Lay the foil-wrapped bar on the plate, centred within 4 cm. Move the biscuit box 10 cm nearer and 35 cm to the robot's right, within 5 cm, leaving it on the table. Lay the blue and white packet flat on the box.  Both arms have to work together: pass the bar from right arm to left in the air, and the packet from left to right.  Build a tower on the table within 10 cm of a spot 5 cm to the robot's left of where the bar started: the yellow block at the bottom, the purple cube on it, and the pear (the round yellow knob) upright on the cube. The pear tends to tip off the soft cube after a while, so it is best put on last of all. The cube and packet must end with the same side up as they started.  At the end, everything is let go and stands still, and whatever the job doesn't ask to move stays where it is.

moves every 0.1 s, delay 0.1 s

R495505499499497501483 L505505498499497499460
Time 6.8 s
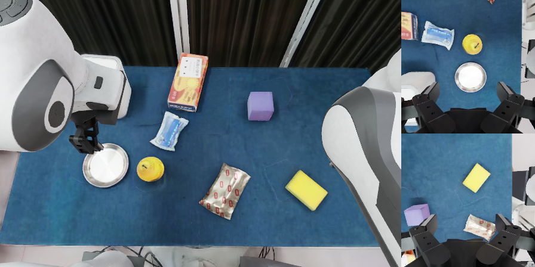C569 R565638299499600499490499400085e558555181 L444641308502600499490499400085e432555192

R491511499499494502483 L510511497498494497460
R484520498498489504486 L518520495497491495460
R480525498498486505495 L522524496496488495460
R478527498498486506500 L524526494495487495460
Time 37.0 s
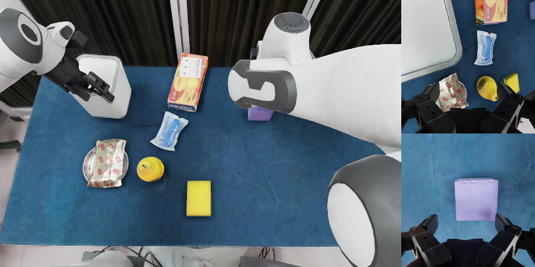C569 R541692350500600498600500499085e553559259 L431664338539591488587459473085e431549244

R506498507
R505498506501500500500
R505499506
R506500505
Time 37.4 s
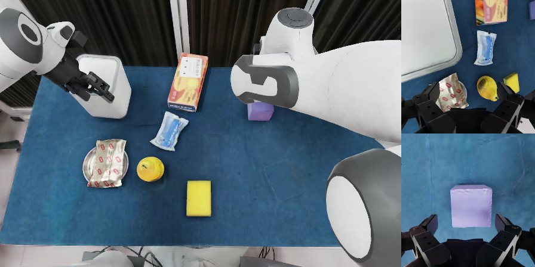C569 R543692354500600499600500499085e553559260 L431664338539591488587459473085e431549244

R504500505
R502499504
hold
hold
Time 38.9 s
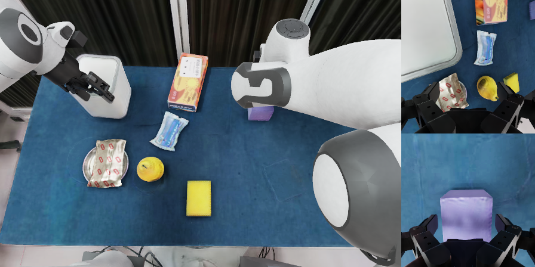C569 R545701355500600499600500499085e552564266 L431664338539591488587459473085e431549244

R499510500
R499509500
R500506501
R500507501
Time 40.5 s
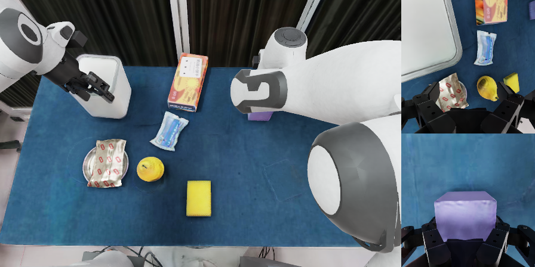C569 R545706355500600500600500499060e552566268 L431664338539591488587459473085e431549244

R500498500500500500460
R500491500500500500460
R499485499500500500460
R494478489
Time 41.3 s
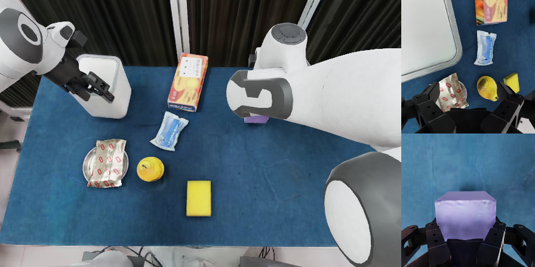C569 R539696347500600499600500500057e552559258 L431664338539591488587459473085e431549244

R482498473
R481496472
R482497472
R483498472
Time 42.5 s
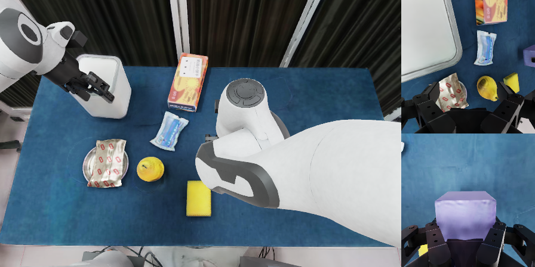C569 R516694312500600499600500500057e551550238 L431664338539591488587459473085e431549244

R482498473
R482498472500499500490
R482497472
R482496472
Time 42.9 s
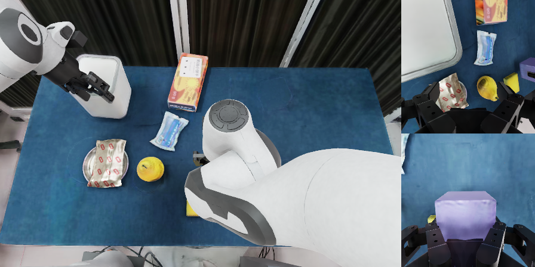C569 R508693300500600500600500501057e551549231 L431664338539591488587459473085e431549244

R482497471
R481497471
R482498473
R489498484
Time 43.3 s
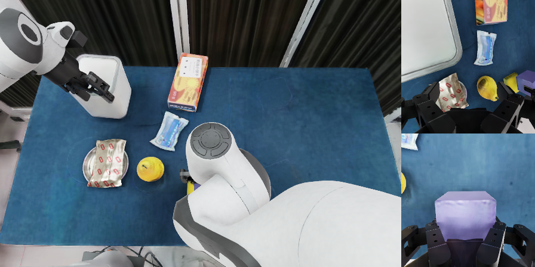C569 R500692288500600500600500501057e551548225 L431664338539591488587459473085e431549244

R494505488
R494509490
R491511487
R493507491
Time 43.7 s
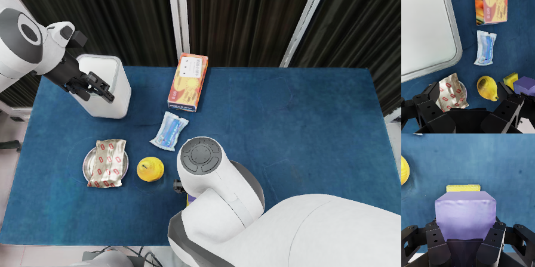C569 R497694283501600499600500501057e550548224 L431664338539591488587459473085e431549244

R498507497
R500508500
R500510500
R500508500
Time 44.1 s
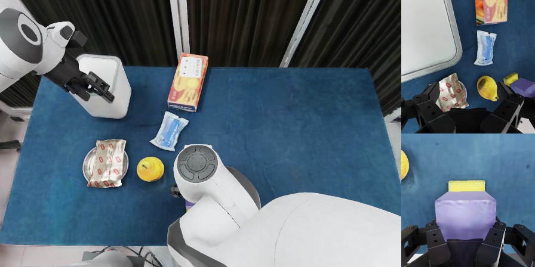C569 R496697281500600499600500501057e548548227 L431664338539591488587459473085e431549244

R499507500
R499507500
R500506500
R500503501
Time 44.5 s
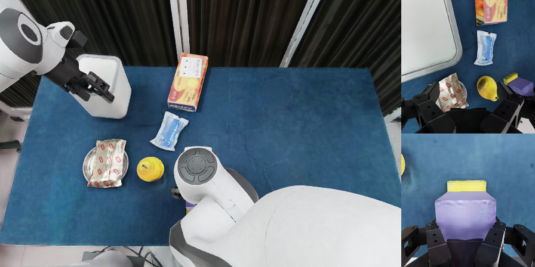C569 R496700281500600499600500501057e546549230 L431664338539591488587459473085e431549244

hold
hold
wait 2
R499500500501500500528
R499499500500500500528
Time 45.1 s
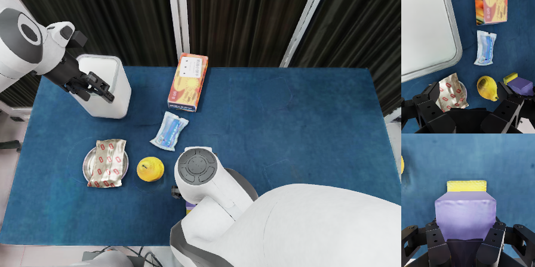C569 R496701281500600500600500501057e546549231 L431664338539591488587459473085e431549244

R500499500500500500528
R501499500500500500522
R500483500500500500513
R500467500500500500505
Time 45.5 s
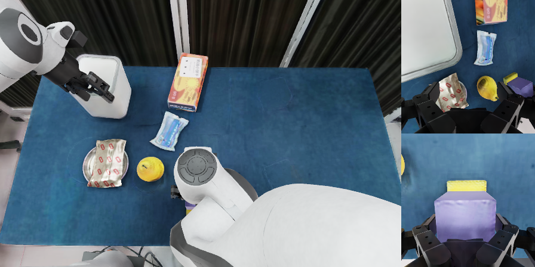C569 R496700281500600500600500500082e547549229 L431664338539591488587459473085e431549244

R498457506500504500500
R496460512500507500500
R494482525499512500500
R493497532499515500500
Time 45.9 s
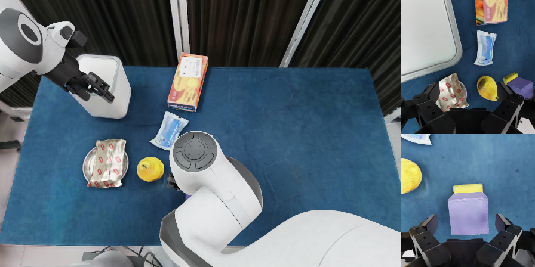C569 R494685285500600501600500492085e553547219 L431664338539591488587459473085e431549244

R491508534499516499500
R490506534500516499500
R490503533501515500500
R492504533500516500500
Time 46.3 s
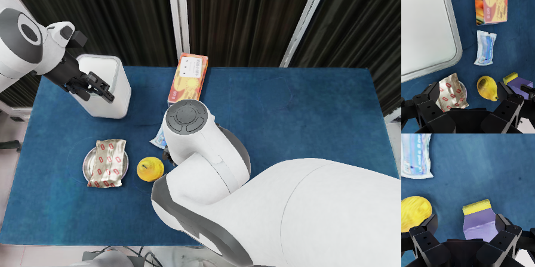C569 R490686299500600500595500468085e548549231 L431664338539591488587459473085e431549244

R492505533500516499500
R491505534500515499500
R491504533500515499500
R491504533500516500500
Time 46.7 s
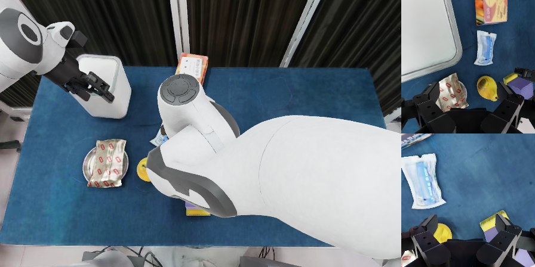C569 R487688313500600500584500446085e544553242 L431664338539591488587459473085e431549244

R491504534500516499500
R491504534500516499500
R491504534500516499500
R491504533500515500500
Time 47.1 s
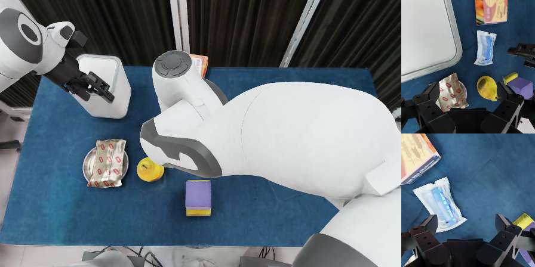C569 R483691328500600500568500427085e540558252 L431664338539591488587459473085e431549244

R491504533500515499500
R490504533500516499500
R490504533500516499500
R491504533500516500500
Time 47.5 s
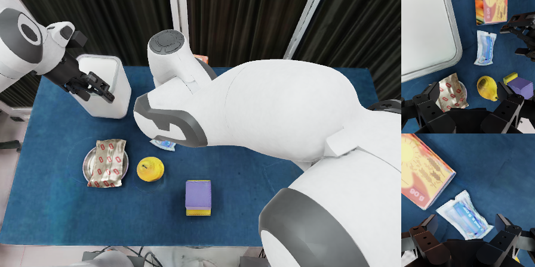C569 R479693342500600500549500413085e536564261 L431664338539591488587459473085e431549244

R491504534500516500500
R490504534500516500500
R489504533499515499500
R490503533499515499500
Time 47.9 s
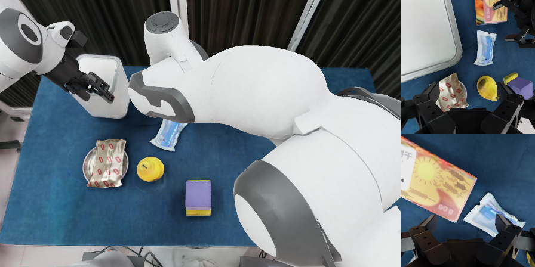C569 R476695356500600500526500403085e531573269 L431664338539591488587459473085e431549244

R491503534500516499500
R491503534500516500500
R490503530500514500500
R492502526500512500500
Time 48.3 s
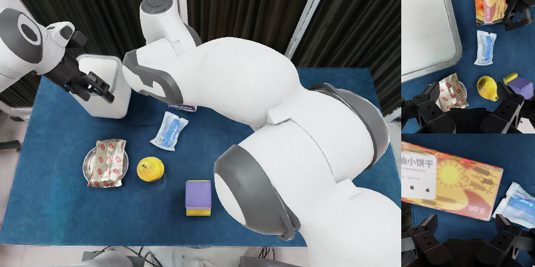C569 R472697370500600500502500400085e527583276 L431664338539591488587459473085e431549244

R493501520500510499500
R496500511500505499500
R496500509500504499500
R497500509500505500500
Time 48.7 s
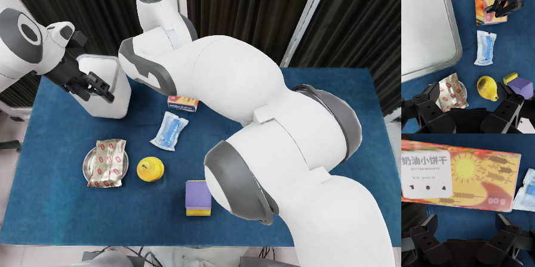C569 R470698377500600500490500401085e524591280 L431664338539591488587459473085e431549244

R497500511500505500500
R497500509500504500500
R497499507500503500500
R497499507500503500500
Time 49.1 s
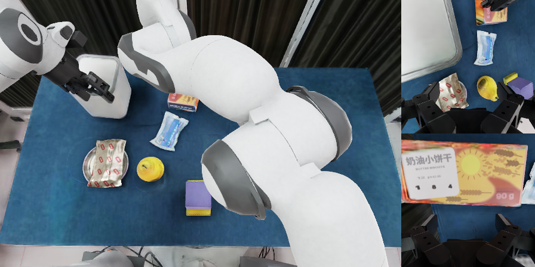C569 R469699381500600500483500401085e523595282 L431664338539591488587459473085e431549244

R498500507500503500500
R497500507500503500500
R498499504
R499498502
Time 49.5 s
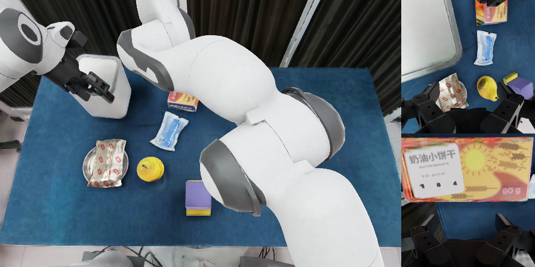C569 R468699383500600500479500402085e523598283 L431664338539591488587459473085e431549244

hold
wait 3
R500514500499501499500
R500530500
R500530502
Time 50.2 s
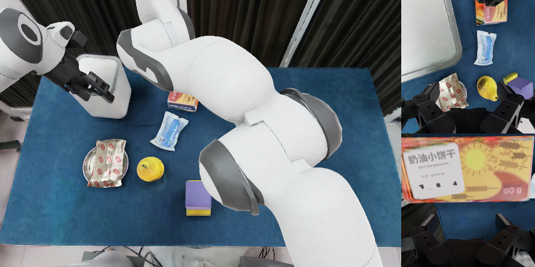C569 R469702383501600499478499402085e522600283 L431664338539591488587459473085e431549244

R501522502
R502515500
R505514499
R507512499
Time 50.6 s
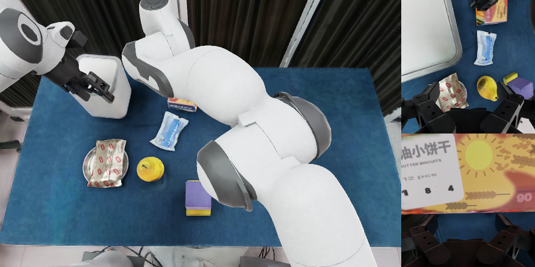C569 R469712383501600499478499402085e522605285 L431664338539591488587459473085e431549244

R514501497
R519497495
R524499492500501500500
R525501492
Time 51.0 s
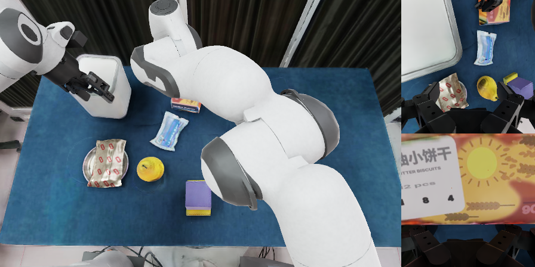C569 R476714382501600499478499403085e524602285 L431664338539591488587459473085e431549244

R525500491
R526499492
R527499491
R527500491501501500500
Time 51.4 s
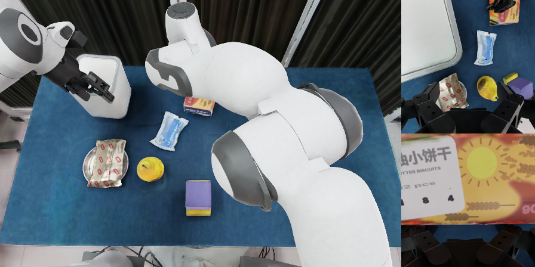C569 R487714379501600499477499403085e528594284 L431664338539591488587459473085e431549244

R526500491
R526500491
R528499491
R529499491
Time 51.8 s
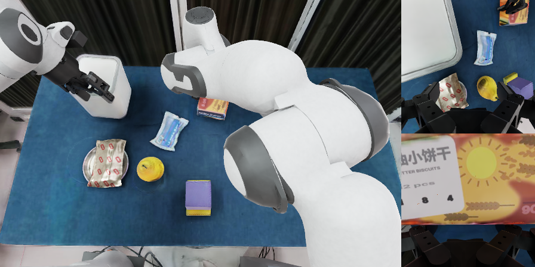C569 R498714376501600499476500403085e532588282 L431664338539591488587459473085e431549244

R529499490
R528500490500501501500
R529500490
R530499491
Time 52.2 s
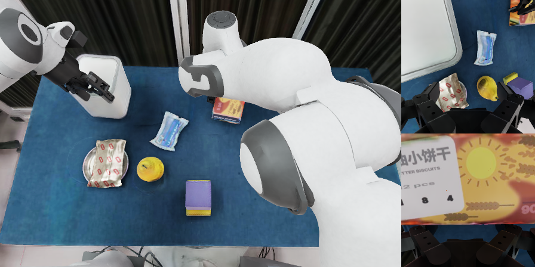C569 R511714373501600499475499403085e537583281 L431664338539591488587459473085e431549244

R529499490
R529499490
R530499490
R532499490500501500500
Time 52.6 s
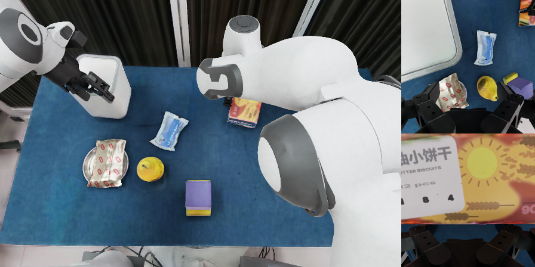C569 R524713369501600499475499403085e542579279 L431664338539591488587459473085e431549244

R532499489
R531500489
R531500489
R533499490
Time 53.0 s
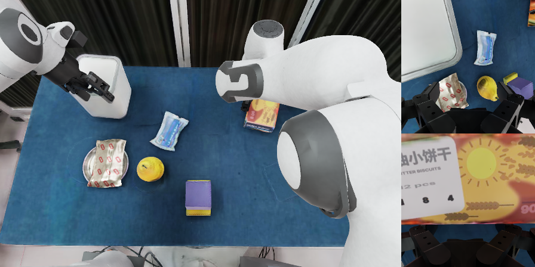C569 R538713365501600499473499404085e548575277 L431664338539591488587459473085e431549244

R530499491
R525499492
R519500493501500500500
R509499495
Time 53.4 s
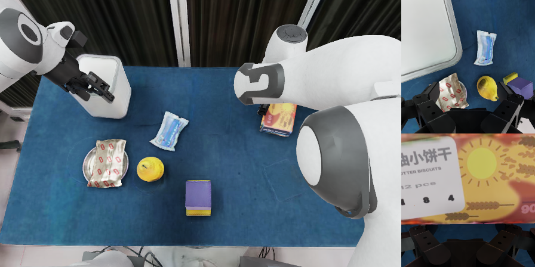C569 R550713362501600499473499404085e552573276 L431664338539591488587459473085e431549244

R508499496
R508499496
R511500496
R510500496
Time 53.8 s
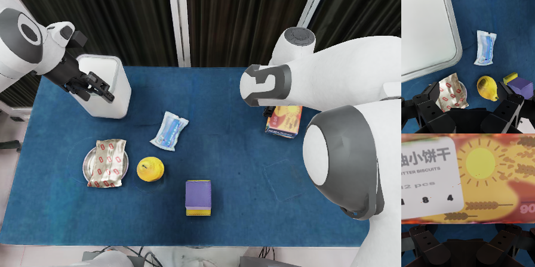C569 R554713361501600499473499404085e554572275 L431664338539591488587459473085e431549244

R506500497
R506500498
R507499498
R507499497
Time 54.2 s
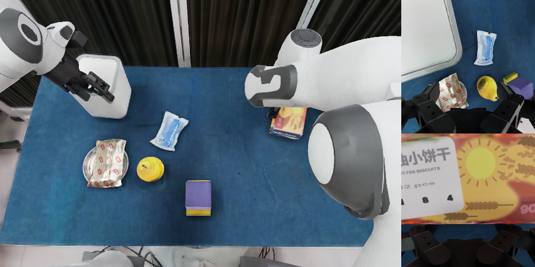C569 R557713360501600499473499404085e555571275 L431664338539591488587459473085e431549244

R504499497
hold
hold
hold
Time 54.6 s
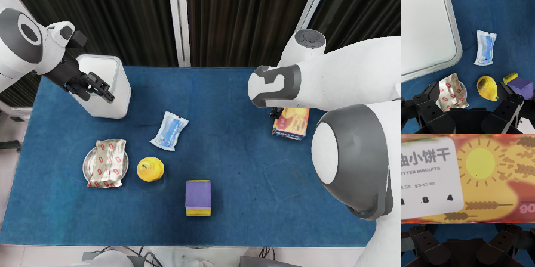C569 R559713359501600499473500404085e556571275 L431664338539591488587459473085e431549244

hold
L506501496500501500460
L511501492500502500460
L522504489500503501460
L527506490501504501460
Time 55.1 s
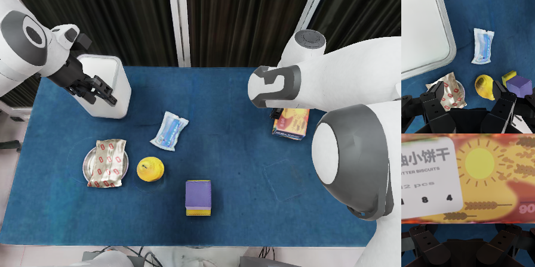C569 R559713359501600499473500404085e556571274 L434665336539591486586459471067e432548243

L531510493501505501460
L530511497501504501460
L528513501501504501460
L528515502501504501466
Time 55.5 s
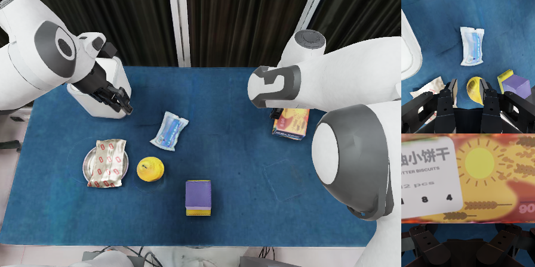C569 R559713359501600499473500404085e556571274 L446668334536592484585460464030e434548242

L526519504500504501475
L524520504500504500485
L521523506501504500494
L518525506501505500500
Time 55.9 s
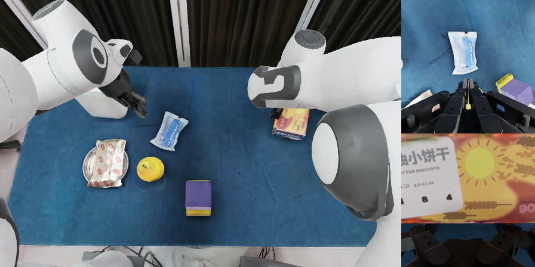C569 R559713359501600499473500404085e556571274 L457676335535592482582461459001e437550248

L515528506500505501500
L514529508500505501500
L510527508501504500499
L508522506501503500499
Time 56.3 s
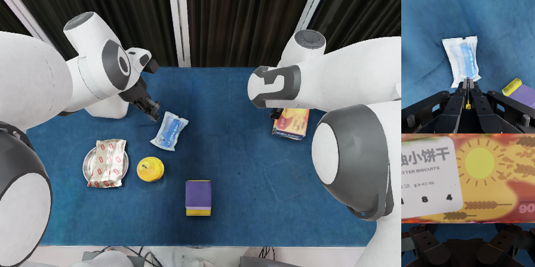C569 R559713359501600499473500404085e556571274 L463688337532593480580462453001e439553258

L505517505501503500499
L504508504
L503508503
L502508503500501500499
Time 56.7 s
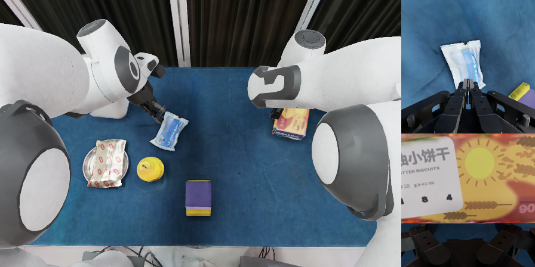C569 R559713359501600499473500404085e556571274 L465695339531593479578462450001e441556265

L502511503
L503509504
L502506503501501500499
L502506502
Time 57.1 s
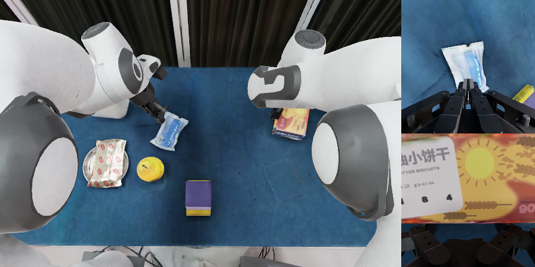C569 R559713359501600499473500404085e556571274 L466698339531593479577462449001e441558268

L503507502500501500499
L503506502
L502503502
hold
